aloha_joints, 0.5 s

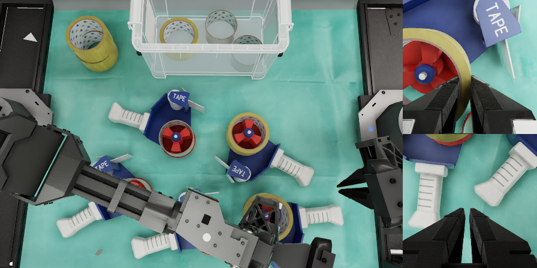R joints 44 -34 55 -21 47 43, -134 -258 149, -11 49 -87, 98 22 0, 0. L joints -22 46 -42 2 64 -5, -234 -118 90, -11 -34 -93, -95 31 0, 6. Camera -133 3 687, 19 1 -98, 1 -100 -1
[-0.386, 0.803, -0.736, 0.032, 1.124, -0.085, 0.09, 0.770, -0.600, 0.952, -0.363, 0.814, 0.755, 0.00]

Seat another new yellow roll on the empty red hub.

[-0.379, 0.792, -0.663, 0.020, 1.051, -0.082, 0.33, 0.770, -0.600, 0.952, -0.363, 0.814, 0.755, 0.00]
